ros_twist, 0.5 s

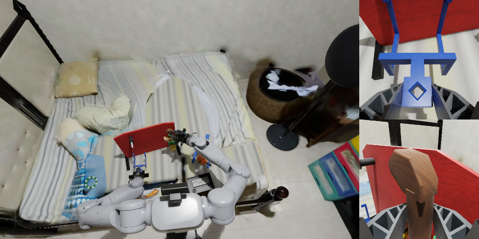R 550 10 350, 57 80 -19, 82 -58 -1, 23. L 362 276 128, 69 10 -72, 5 -99 -10, 30. Camera -106 -20 1524, 55 -4 -84, -10 -99 -2

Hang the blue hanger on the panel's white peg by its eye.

right_twist: {linear: {x: 0.003, y: -0.001, z: 0.001}, angular: {x: 0.00, y: 0.00, z: 0.00}}
right_gripper: {position: 0.000}
left_twist: {linear: {x: 0.033, y: -0.001, z: 0.137}, angular: {x: 0.32, y: 0.06, z: -0.28}}
left_gripper: {position: 0.000}
